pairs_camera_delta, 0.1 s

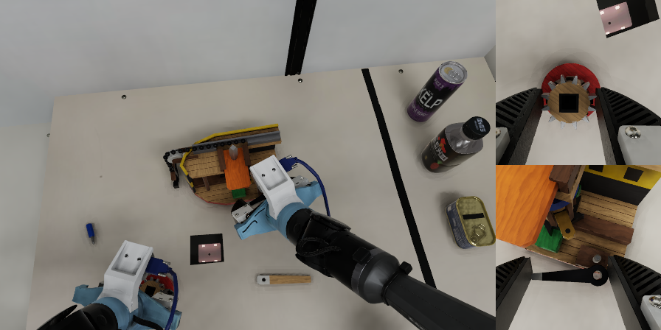R 26 60 674, -30 -17 94, 87 -45 20, 72. L -174 225 609, 7 12 99, 97 23 -10, 48. Camera 710, 0 -39 -92

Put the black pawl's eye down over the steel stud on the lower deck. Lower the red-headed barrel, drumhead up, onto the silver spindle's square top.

R: position x=-7 y=-16 z=-1 rotation rx=+2.0 ry=-1.0 rz=+0.2 grip=-41 | L: position x=+0 y=+0 z=+0 rotation rx=-0.1 ry=+0.0 rz=+0.1 grip=-44
